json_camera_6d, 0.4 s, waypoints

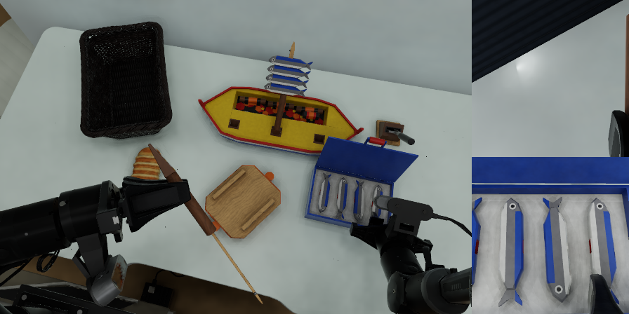R 299 129 753, 16 -30 94, 97 22 -9, 29. L -66 41 429, 96 -21 18, -20 -8 98, 14. Camera 823, 0 -37 -93
{"right": {"position": [0.299, 0.129, 0.753], "rotation": [0.177, -0.929, -0.325, 0.971, 0.218, -0.095], "gripper": 0.029}, "left": {"position": [-0.066, 0.041, 0.429], "rotation": [0.195, 0.973, 0.121, -0.201, -0.081, 0.976], "gripper": 0.014}}

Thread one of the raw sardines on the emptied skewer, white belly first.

{"right": {"position": [0.299, 0.129, 0.753], "rotation": [0.178, -0.929, -0.325, 0.971, 0.219, -0.095], "gripper": 0.030}, "left": {"position": [-0.043, 0.041, 0.406], "rotation": [0.049, 0.916, 0.399, -0.122, -0.391, 0.912], "gripper": 0.000}}
